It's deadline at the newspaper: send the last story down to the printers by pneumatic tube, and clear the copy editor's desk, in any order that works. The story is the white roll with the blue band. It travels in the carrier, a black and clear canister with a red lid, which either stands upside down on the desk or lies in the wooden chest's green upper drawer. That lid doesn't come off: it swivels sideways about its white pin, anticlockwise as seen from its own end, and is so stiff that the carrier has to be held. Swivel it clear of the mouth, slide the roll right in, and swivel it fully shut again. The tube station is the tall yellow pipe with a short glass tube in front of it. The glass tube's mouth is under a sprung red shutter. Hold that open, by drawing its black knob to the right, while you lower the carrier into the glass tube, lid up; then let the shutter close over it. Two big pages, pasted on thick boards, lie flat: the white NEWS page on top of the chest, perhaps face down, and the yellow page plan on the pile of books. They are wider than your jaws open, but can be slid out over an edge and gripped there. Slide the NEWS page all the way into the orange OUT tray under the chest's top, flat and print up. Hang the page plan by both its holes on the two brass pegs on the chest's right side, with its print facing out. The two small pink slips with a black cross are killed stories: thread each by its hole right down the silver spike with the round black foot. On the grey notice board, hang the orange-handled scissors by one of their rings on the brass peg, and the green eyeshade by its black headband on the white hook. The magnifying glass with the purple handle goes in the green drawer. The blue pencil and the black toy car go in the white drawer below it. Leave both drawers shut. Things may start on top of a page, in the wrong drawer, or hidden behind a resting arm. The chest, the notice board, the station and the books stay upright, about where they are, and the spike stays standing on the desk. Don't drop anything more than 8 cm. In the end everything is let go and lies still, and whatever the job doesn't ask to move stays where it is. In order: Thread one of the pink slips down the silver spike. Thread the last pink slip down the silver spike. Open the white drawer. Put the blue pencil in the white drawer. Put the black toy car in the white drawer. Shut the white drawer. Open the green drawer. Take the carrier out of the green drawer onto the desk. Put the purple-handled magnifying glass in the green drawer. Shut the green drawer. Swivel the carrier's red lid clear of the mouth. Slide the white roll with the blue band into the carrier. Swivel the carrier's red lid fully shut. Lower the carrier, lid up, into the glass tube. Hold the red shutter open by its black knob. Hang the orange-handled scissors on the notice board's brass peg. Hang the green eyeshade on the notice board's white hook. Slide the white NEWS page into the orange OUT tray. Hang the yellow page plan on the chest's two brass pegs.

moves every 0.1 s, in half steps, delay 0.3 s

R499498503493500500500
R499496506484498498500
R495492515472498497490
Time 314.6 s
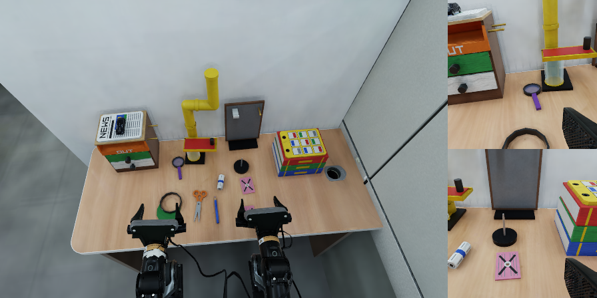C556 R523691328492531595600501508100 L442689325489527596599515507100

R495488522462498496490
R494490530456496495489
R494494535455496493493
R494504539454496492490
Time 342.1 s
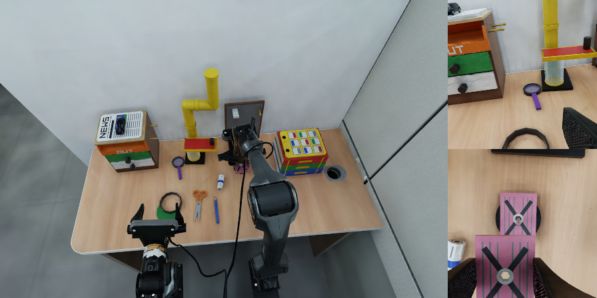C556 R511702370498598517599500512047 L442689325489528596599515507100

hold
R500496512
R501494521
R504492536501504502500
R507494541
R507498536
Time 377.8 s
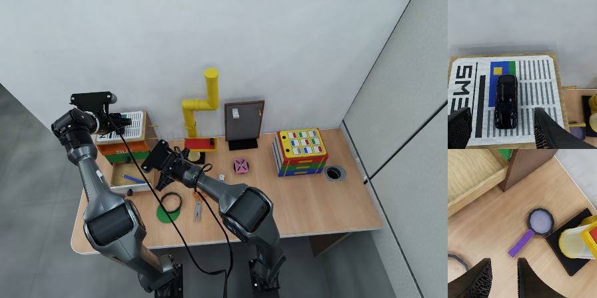C556 R449695361474586543557477579023 L405657382497578563600500505053

L495490510
L495490510
L495490508
L498494504
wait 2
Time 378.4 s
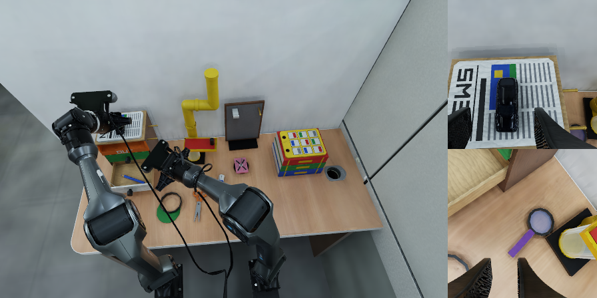C556 R449695361474586543557477579023 L405656383495577564600501506053

hold
hold
L500510504
L499520510
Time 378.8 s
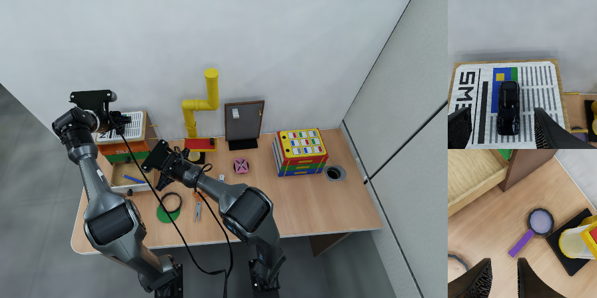C556 R449695361474586543557477579023 L404656383495576564600502506053

L498542516497498499500
L498558518
L500554514
L499548513497498499500
L500540512
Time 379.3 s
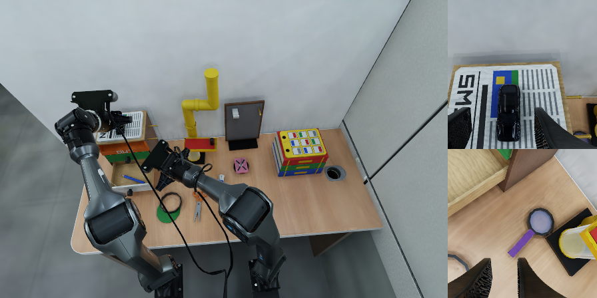C556 R449695361474586543557477579023 L404661386494576564600502507053

L499536510
L499528506
L500526504
L502524503
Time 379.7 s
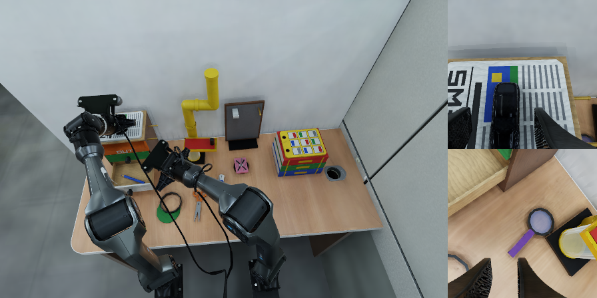C556 R449695361474586543557477579023 L404666388493576564600502508053

L503526505
L503526505
L503524505
L503524505
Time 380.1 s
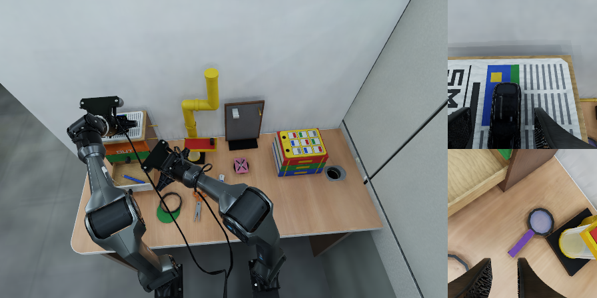C556 R449695361474586543557477579023 L403668389493576564600502509053

L504520502
L503516501
L503512498
L505510497
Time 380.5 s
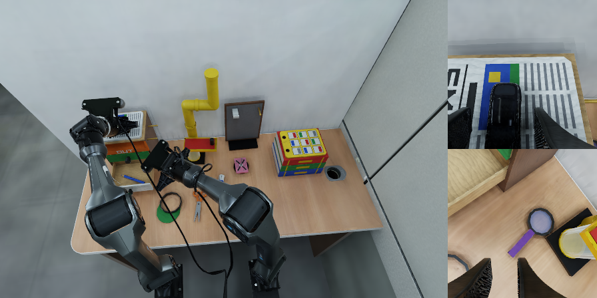C556 R449695361474586543557477579023 L403670390493576564600502509053

L505510497
L503510498
L503506498
hold
